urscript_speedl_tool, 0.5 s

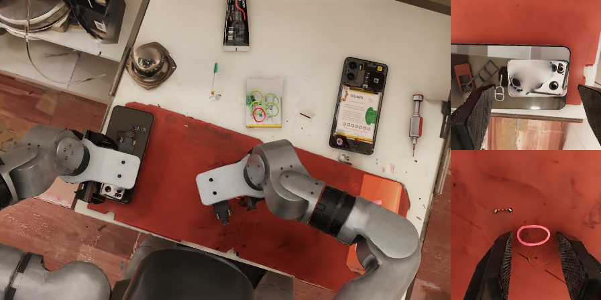R 23 915 110, -26 96 -8, -27 1 96, 35. L -182 884 129, 26 96 -6, -22 0 -98, 71. Camera 932, 0 98 19, 100 0 0

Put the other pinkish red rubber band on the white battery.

speedl(in_tool([0.001, 0.001, 0.001, 0.00, 0.00, 0.00]), a=5) # right
rq_move(149) # right
speedl(in_tool([-0.001, -0.002, -0.003, 0.00, 0.00, 0.00]), a=5) # left
rq_move(37) # left
